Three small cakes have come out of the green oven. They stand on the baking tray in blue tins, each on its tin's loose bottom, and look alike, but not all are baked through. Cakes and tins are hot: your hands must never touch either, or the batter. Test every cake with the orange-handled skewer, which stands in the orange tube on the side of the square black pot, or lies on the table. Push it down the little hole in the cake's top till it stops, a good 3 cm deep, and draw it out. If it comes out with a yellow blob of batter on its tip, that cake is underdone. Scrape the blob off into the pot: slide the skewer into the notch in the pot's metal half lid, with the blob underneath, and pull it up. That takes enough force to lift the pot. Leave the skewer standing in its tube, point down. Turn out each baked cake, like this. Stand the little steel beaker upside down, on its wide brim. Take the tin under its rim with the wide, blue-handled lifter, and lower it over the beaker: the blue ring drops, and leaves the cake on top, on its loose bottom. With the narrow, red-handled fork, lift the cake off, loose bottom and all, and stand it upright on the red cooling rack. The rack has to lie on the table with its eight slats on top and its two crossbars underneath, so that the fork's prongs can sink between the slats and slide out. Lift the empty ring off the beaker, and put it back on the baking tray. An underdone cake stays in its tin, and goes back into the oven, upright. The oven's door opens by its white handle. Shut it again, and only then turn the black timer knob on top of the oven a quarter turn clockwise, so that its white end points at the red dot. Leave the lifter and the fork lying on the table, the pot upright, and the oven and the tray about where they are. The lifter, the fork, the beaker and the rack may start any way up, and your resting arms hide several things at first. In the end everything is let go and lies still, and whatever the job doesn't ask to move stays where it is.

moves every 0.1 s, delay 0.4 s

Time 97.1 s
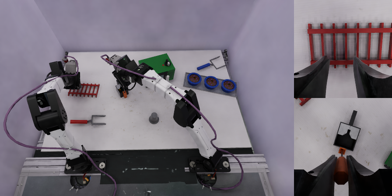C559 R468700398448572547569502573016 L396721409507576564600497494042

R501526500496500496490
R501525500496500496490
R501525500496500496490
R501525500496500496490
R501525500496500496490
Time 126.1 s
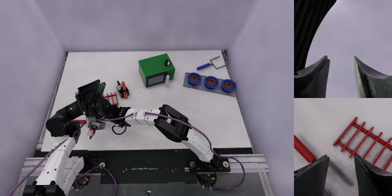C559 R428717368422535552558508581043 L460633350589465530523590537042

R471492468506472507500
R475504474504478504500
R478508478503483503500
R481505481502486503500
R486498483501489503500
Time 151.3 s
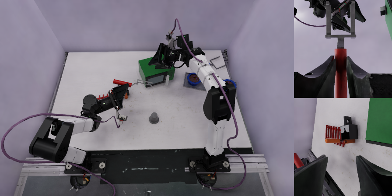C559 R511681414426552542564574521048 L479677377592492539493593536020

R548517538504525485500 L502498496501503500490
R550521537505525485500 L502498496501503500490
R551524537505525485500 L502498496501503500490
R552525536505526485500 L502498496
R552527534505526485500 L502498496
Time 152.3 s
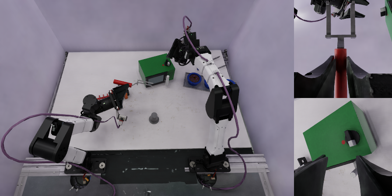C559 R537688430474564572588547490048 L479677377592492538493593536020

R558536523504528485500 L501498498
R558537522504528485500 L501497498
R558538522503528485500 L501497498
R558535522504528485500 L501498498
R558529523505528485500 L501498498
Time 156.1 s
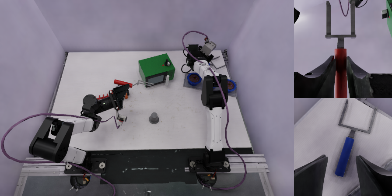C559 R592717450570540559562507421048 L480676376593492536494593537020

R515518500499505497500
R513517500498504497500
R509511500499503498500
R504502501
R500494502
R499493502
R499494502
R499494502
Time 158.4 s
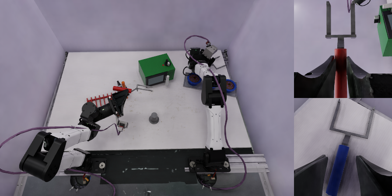C559 R600727452575537555558503418048 L479678368590492543502599515020

R496503505500497502460 L487549484463487496490
R496502505500497502460 L487550483463488496490
R496502504500497502465 L487552482463488497490
R496505502499497502481 L486553482463487497490
R496504502499497502481 L487553481463487497490
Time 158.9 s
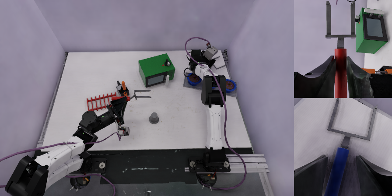C559 R602730453575537555558503419042 L477683361585498553511598486020

R496503502499498502481 L486552481464487497490
R496489498497498502490 L486549481465487497490
R496475493495498502490 L486545481466487497490
R496462492495498502490 L487541480467488496490
R496449492496497502490 L487537479468488496490
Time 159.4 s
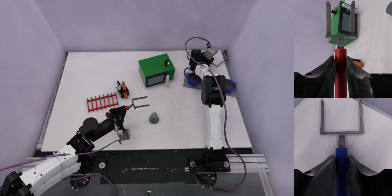C559 R602730454575537555558504419020 L475691353580510559522586454020

R490445489501495502490 L488531479469488494490
R484443487507493502490 L489527479470488494490
R481449477509491502490 L490525479470488493490
R480458470508490502490 L491525478470488494490
R479467467506489502490 L491524477470488493490
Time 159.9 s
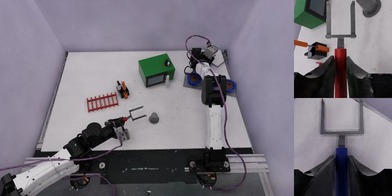C559 R602726451575541552558497419020 L472706344574531560534559427020

R477470467506488503490 L492524476471489493490
R476472467506487503490 L492523477471489493490
R477472466506487503490 L492522476472489493490
R477474467506486502490 L497517480475491494490
R477477467505485502490 L501511484478493494490
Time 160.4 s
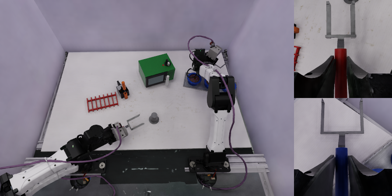C559 R600717437572541557563498422020 L469714336570545556548528417020

R476481466504484502490 L509502493484496496490
R476484466504483503490 L514492501490498497490
R475488465504482503490 L513491503495499498490
R474490465504481503490 L510490504499500497490
R474493465503480503490 L507491502501501496490
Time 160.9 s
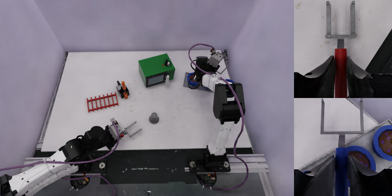C559 R597713422565542563570498429020 L468719330567553551559504419020

R474494465503479503490 L505491502502501496490
R474496464503479503490 L505492502502501496490
R474497463502480503490 L505492502502501496490
R475500463501480503490 L505493502501501497490
R475503463500480502490 L505494502501501497490
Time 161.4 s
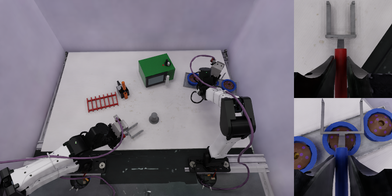C559 R593713403553544572581498442020 L469720330565559548560498420020

R476508461498481502490 L504494502501501497490
R478511460496481502490 L504493502501500497490
R478512458495481503490 L504494502
R478515455494481503490 L504494502
R479517452493481503490 L504494502
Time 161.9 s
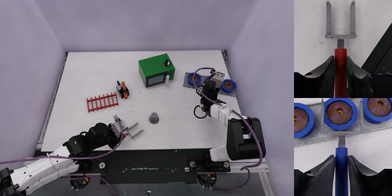C559 R589714389541546579589499455020 L470719330566558548560498420020

R478520451493481503490 L504494502
R477523451492479503490 L504494502
R477525453492479503490 L504494502
R480523463492482503490 L504494502
R482520482497484503490 L504494502
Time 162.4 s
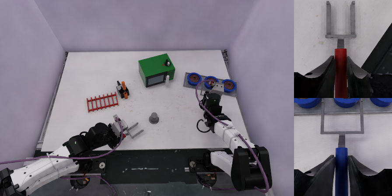C559 R585715373527548584595499470020 L470719330566558548560497420020

R483516499502485503490 L503494502
R484520507502485503490 L502495502
R483516512503485503490 L502496502
R483509515504486503490 L502496502
R484500516506488502490 L503496502
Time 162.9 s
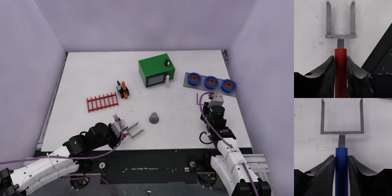C559 R582717362512550586599500486020 L470719330566558548560497420020

R486496515507491502490 L503496501
R488492515507493502490 L503496501
R489492514506494502490 L502496502
R489492514505494502490 L502496502
R490489515505494503490 L502496502
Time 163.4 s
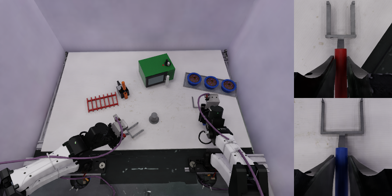C559 R580725364505554584600500494020 L470719330566557548560497420020

R490488513505494503490 L503496501
R490488510505494503490 L503496501
R490488508505494502490 L503496501
R490488508505494502490 L502496502
R490488508505495502490 L502496502
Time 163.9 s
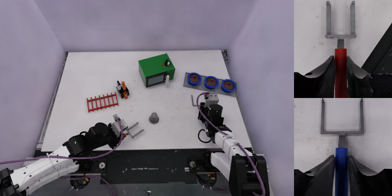C559 R580726367504553585600500495020 L470719330566557548560497420020

R491488508505495502490 L502496502
R491488508505495502490 L502497501
R491488508505495502490 L502497501
R490488508505495502490 L502497501
R491488508505495502490 L502497501
R491488508505495502490 L502497501
R491488508505495503490 L501497501
R490488508505495502490 L501498501
R491488508505495502490
R491488508505495502490
R491488508505495503490
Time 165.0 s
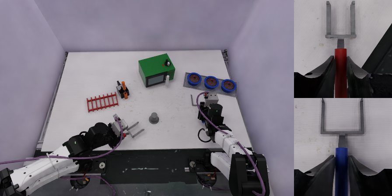C559 R580726367503553585600500496020 L471718330567556548560497420020

R491488508505495502490
R490488508505495502490
R490488508505495502490
R491488508505495502490
R491488508505495503490
R491488508505495503490
R491488508505495502490
R490488508505495502490
R490488508505495502490
R491488508505495502490
R491488508505495503490
R491488508505495503490
R490488508505495502490
R490488508505495502490
R491488508505495502490
R491488508505495503490
R491489508505495503490
R490488508505495502490
R491488508505495502490
R491488508505495502490
R491488508505495503490
R490488508505495502490
R491488508505495502490
R491488508505495502490
R491488508505495503490
R490488508505495502490
R490488508505495502490
R491488508505495502490
R491488508505495503490
R491488508505495503490
R490489508505495502490
R491488508505495502490
R491488508505495502490
R491488508505495503490
R491488508505495502490
R491488508505495502490
R491488508505495502490
R491488508505495502490
R491488508505495502490
R491489507505495502490
R493490507505496502490
R496493504503498501490
R498495503
R498496502
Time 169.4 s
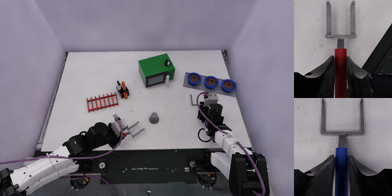C559 R579725368501552585600501498020 L471717331567556548560497420020

R499496502
R499497501
R499497501
R499498501
R499498501
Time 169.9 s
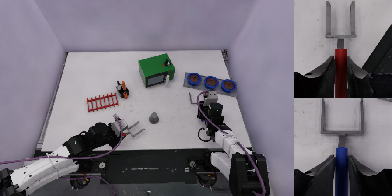C559 R578724369499550586600502500020 L471717331567556548560497420020

R499498501
R499498501
R499498501
R499498501
R499496503501500501490
R499495506
R499495506
R499496507501500502490
R499498506
R499499504
R499499503
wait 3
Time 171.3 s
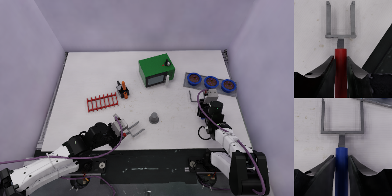C559 R578722371498549587600502500020 L471717331567556548560497420020

R500501504
R500501507
R500500509
R500499509
R500498506
R500498503
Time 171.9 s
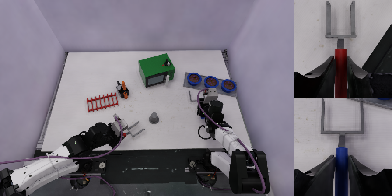C559 R577722372498549587600503501020 L471717331567556548560497420020

hold
hold
hold
R500498508501501502490
R500497516502501502490
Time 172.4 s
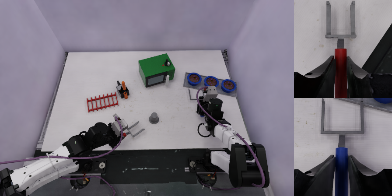C559 R577722375498549587600503501020 L471717331567556548560497420020

R500498522
R500499523
R500498524
R500497525
R500498526
R500498526
R500500525
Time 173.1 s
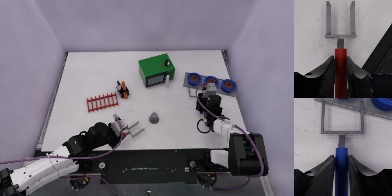C559 R577722381498549587600503501020 L471717331567556548560497420020

R500500525500501501490
R500500525
R500500525
R500501525
R500503524
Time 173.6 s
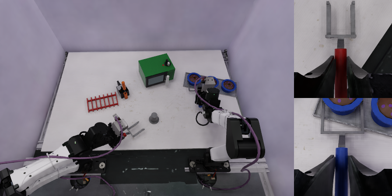C559 R577722391498548587600504501020 L471717331567556548560497420020

R499503515
R498503506499502501490
R499497496497502501490
R500492491495502501490
R499485490495501501490
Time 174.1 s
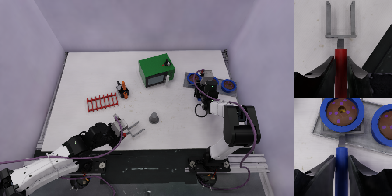C559 R577722401498548588600504501020 L471717331567556548560497420020

R499479489495501501490
R499475488496501501490
R498471488496501500490
R493471483497498500490
R487473478498496500490
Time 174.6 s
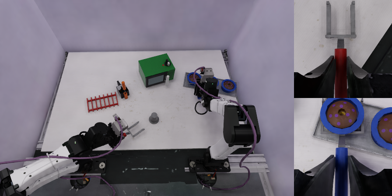C559 R577720402498550587600504500020 L471717331567556548560497420020

R481483468498493500490
R477494460497492500490
R475500454496490499490
R474507449495490499490
R474509449494490499490
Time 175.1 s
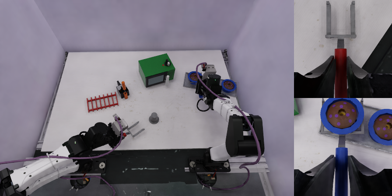C559 R576710398496552585600505501020 L471717331567556548560497420020

R475507451494489499490
R476506453495489499490
R476506454495488498490
R476508453494488498490
R476509453494487498490
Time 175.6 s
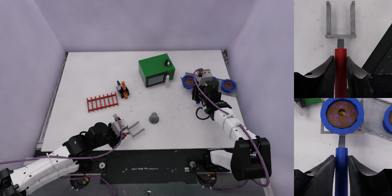C559 R566704384486551585599505513020 L471717331567556548560497420020

R477509453494486497490
R479510453494486497490
R479508454494485497490
R480505456495485497490
R479501457496484497490
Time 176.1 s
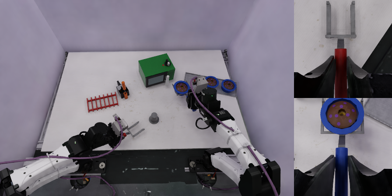C559 R556699371473550582596505528020 L471717331567556548560497420020

R479495458498483498490
R478493461499483499490
R478490464500483499490
R471488474502484500490
R468489482502485500490
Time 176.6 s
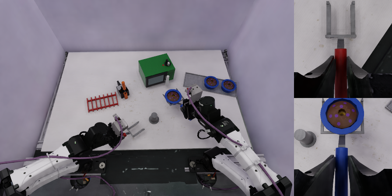C559 R547696356458551575589505546020 L471717331567556548560497420020

R473491491503489501490
R478497496503492501490
R482499499503493502490
R483500499504494502490
R488504501504496502490
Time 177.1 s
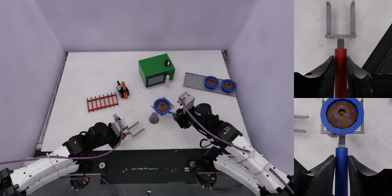C559 R536693345441550563575506566020 L471717331567556548560497420020

R492508501503497501490
R496513502
R498517501
R498517501
R498516501
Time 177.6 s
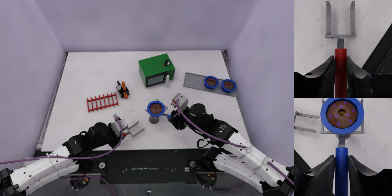C559 R530693344436549559570506572020 L471717331567556548560497420020

R498514501
R498511501
R498508501
R498506500
R498506500
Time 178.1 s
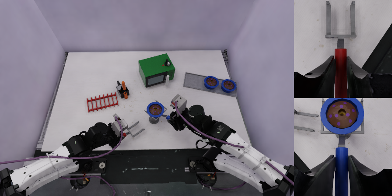C559 R530697344436550558570506572020 L471717331567556548560497420020

R498506500
R499507500
R499507500
R499507500
R499507500
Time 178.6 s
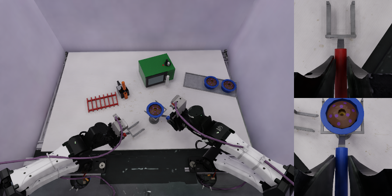C559 R529697344436550558569506572020 L471717331567556548560497420020

R499507500
R499507500
R499507500
R500506500
R500503501
hold
R500499502
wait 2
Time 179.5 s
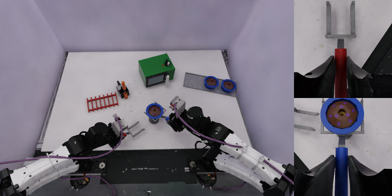C559 R529699343435550557569506572020 L471717331567556548560497420020

hold
hold
R501504501502500501490
R501506502504500502490
R501510502504500502490
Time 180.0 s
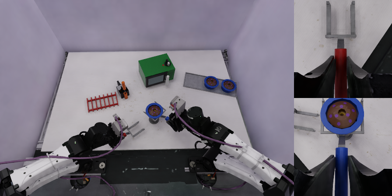C559 R529699344435549558569505573020 L471717331567556548560497420020

R500511503503501502490
R499512504
R498513504501501501490
R499516504
R499518504500501500490
R500519504
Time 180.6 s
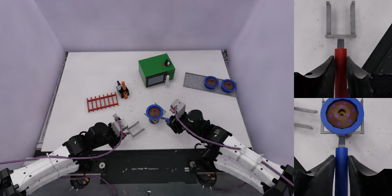C559 R529705343434548558568504573020 L471717331567556548560497420020

R501521503
R501522502499501499490
R501524501
R501525500
R501525500498500499490
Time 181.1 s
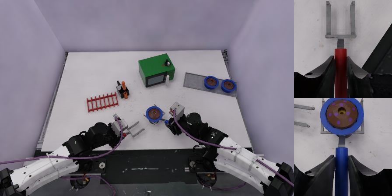C559 R528710344434546559568504573020 L471717331567556548560497420020

R502518501
R501515502 L504498503
R501512502 L508497505
R502516500 L510494507
R503515499 L510491507
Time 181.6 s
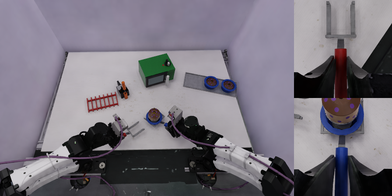C559 R529720344435548558568504573020 L471717331567556548560497420020

R503511499 L511487508503501496490
R503507499 L512486508504501495490
R503507498498501498490 L513487508503501496490
R504509498497501498490 L513488508502501496490
R504509497497501497490 L512488508502500497490
